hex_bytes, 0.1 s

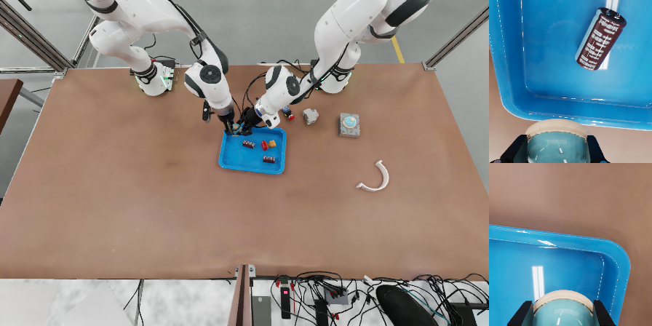R -74 826 466, 12 99 0, -1 0 100, 55. L -38 825 467, -57 82 -1, 2 0 -100, 55. Camera 948, -1 94 33, 100 1 0

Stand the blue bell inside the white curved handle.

7FB7FE7FE800800800D4B800800800800800800D5D
